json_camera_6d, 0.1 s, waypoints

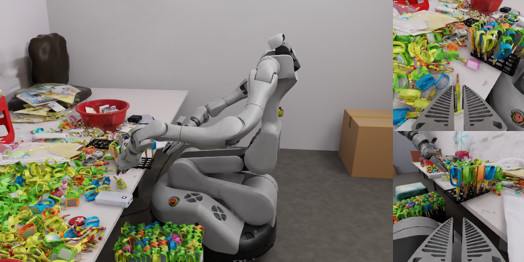R -159 110 2068, -57 62 -54, -78 -21 59, 18. L -338 180 1713, -40 47 79, 83 -19 53, 18. Base. Camera 829, 0 -94 -34
{"right": {"position": [-0.159, 0.110, 2.068], "rotation": [-0.251, -0.758, -0.602, -0.780, -0.210, 0.589], "gripper": 0.018}, "left": {"position": [-0.338, 0.180, 1.713], "rotation": [-0.401, -0.862, 0.311, 0.825, -0.192, 0.531], "gripper": 0.018}, "base": [0.000, 0.000, 0.000]}

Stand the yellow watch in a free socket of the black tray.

{"right": {"position": [-0.159, 0.111, 2.068], "rotation": [-0.251, -0.754, -0.607, -0.782, -0.211, 0.586], "gripper": 0.020}, "left": {"position": [-0.340, 0.180, 1.720], "rotation": [-0.401, -0.861, 0.313, 0.826, -0.192, 0.530], "gripper": 0.020}, "base": [0.000, 0.000, 0.001]}
